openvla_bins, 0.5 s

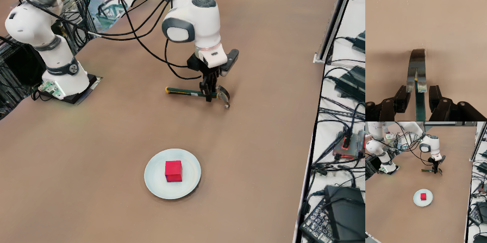R 111 -107 1019, 14 67 73, -42 71 -57, 29. Camera 759, -10 -65 -75

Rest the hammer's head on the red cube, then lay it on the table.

128 128 128 128 129 128 153
